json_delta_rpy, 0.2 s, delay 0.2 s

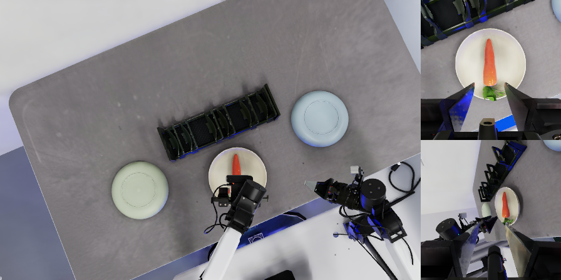R 204 -180 205, 61 66 -43, -30 -32 -90, 45. L 265 18 105, 30 -11 -95, -39 -92 -1, 55. Camera 321 71 1393, 10 -3 -99, -38 -92 -1

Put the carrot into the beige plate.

{"done": true}
